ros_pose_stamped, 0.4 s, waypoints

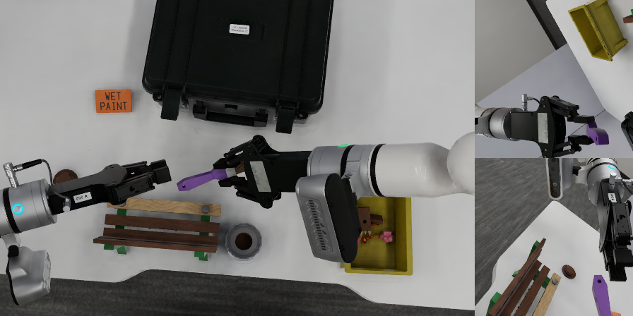R 318 32 210, 4 80 -60, 77 36 53, 20. L 306 121 222, 38 -92 -10, 45 28 -85, 27. Camera 156 3 975, 23 2 -97, 10 -99 0
right_pose: {position: {x: 0.3184, y: 0.0318, z: 0.2104}, orientation: {x: -0.387, y: -0.805, z: -0.414, w: 0.174}}
right_gripper: {position: 0.0203}
left_pose: {position: {x: 0.3065, y: 0.1213, z: 0.2215}, orientation: {x: 0.061, y: 0.740, z: -0.597, w: 0.304}}
left_gripper: {position: 0.0268}

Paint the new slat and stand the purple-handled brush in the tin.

right_pose: {position: {x: 0.3185, y: 0.0317, z: 0.2104}, orientation: {x: -0.387, y: -0.806, z: -0.414, w: 0.174}}
right_gripper: {position: 0.0000}
left_pose: {position: {x: 0.2984, y: 0.0833, z: 0.2034}, orientation: {x: 0.061, y: 0.740, z: -0.597, w: 0.304}}
left_gripper: {position: 0.0276}
